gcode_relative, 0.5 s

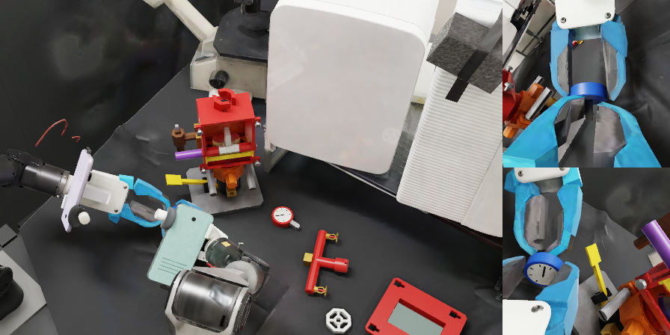R 316 36 73, 32 86 -40, 77 1 64, 46. L 316 65 77, 40 -82 -41, -73 -1 -68, 17. Camera -191 -482 1119, 53 34 -78, 54 -84 0

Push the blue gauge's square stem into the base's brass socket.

T1 G91 G1 X1.0 Y-0.3 Z-0.1 A-0.3 B-0.5 C0.2 S1.6
T2 G91 G1 X-8.6 Y34.5 Z8.8 A2.9 B-1.5 C0.5 S17.1
